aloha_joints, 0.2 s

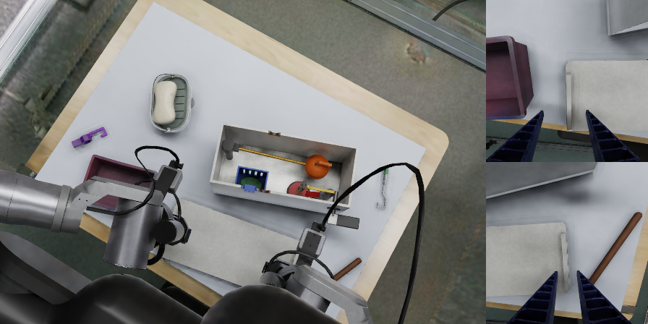R joints -37 -29 82 -109 -18 81 -7, 187 -53 64, 23 5 -97, 15 -99 -1, 28. L joints -11 56 -64 -121 18 71 7, 142 225 59, 12 3 -99, 18 -98 -1, 60. Camera 149 44 1125, 17 10 -98, 50 -86 0
[-0.199, 0.983, -1.116, -2.119, 0.322, 1.235, 0.127, 0.58, -0.639, -0.508, 1.428, -1.904, -0.310, 1.411, -0.117, 0.27]

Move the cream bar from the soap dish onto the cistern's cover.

[-0.256, 1.068, -1.096, -2.187, 0.409, 1.230, 0.219, 0.97, -0.636, -0.552, 1.331, -2.016, -0.404, 1.480, -0.051, 0.29]
